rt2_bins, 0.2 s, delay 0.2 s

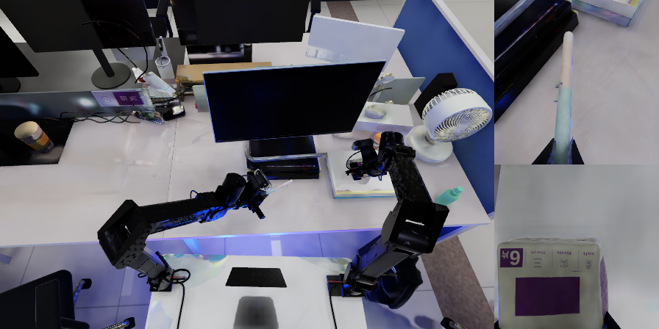R 367 -369 112, 34 9 -93, 23 -97 -2, 46. L 269 -24 112, 42 -71 -56, -85 -52 2, 10. Camera -129 20 957, 52 2 -85, 3 -100 -1

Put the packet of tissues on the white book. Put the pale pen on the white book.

0 134 114 126 128 128 118 152 128 118 128 128 128 129 255
